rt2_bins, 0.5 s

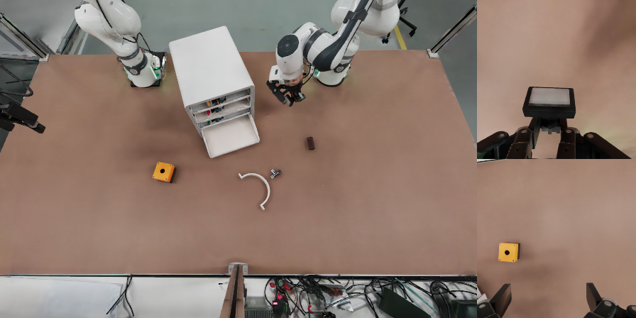R 568 -557 462, 7 1 -100, -9 -100 -1, 85. L 228 281 133, -13 30 -95, -86 -51 -4, 24. Camera 826 28 938, -33 -2 -94, 0 100 -2

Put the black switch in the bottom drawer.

0 128 128 128 128 128 128 0 157 125 130 128 128 195 255
